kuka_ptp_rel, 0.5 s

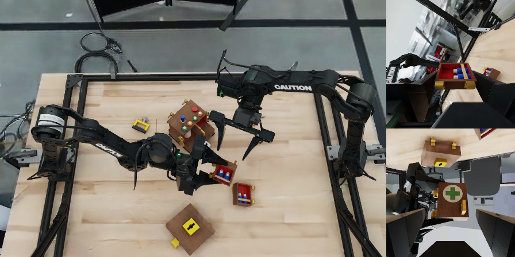R joints -27 111 80 -66 -70 -95, 4 -82 186, -86 38 -33, -41 -91 4, 70. L joints -2 111 45 62 11 63, -50 -49 174, -22 -97 -6, -45 16 -88, 66. Camera -309 19 1022, 42 1 -91, -1 -100 -1

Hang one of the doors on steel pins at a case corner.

R: PTP_REL {A1 1.19, A2 -1.28, A3 -3.01, A4 5.86, A5 -1.21, A6 5.61}
R: GRIP(70.7)
L: GRIP(25.6)
